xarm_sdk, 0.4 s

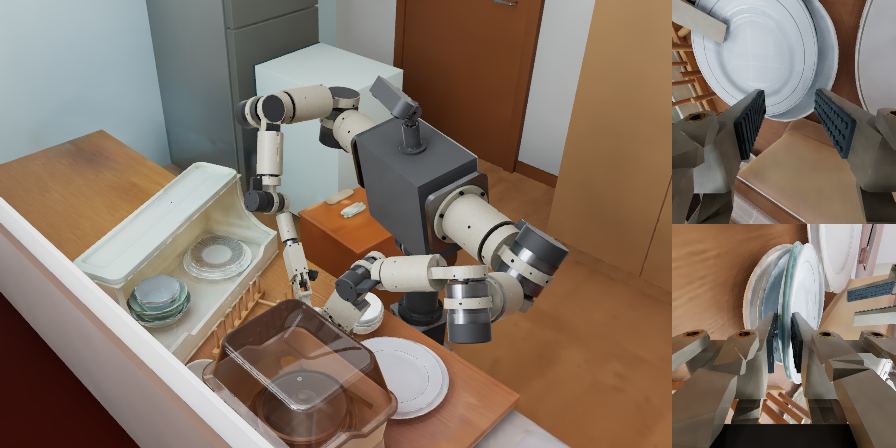R 412 38 74, 13 77 -63, 11 62 78, 10. L 428 163 105, 19 -39 -90, -39 82 -43, 40. Base. Head -8 56. Camera 998 1241 1271, -40 -72 -56, -87 49 0
right.set_servo_cartesian([411.9, 37.7, 73.9, 129.1, -0.1, 170.1])
right.set_gripper_position(115)
left.set_servo_cartesian([427.8, 163.2, 105.5, -154.4, 0.1, -154.7])
left.set_gripper_position(447)
base.move(0.0, 0.0, 0.0)
head.move(-7.9, 55.9)

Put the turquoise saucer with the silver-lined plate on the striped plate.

right.set_servo_cartesian([412.1, 38.0, 75.6, 129.1, 0.0, 170.0])
right.set_gripper_position(0)
left.set_servo_cartesian([427.8, 170.6, 109.7, -154.4, 0.1, -154.7])
left.set_gripper_position(442)
head.move(-7.8, 55.9)
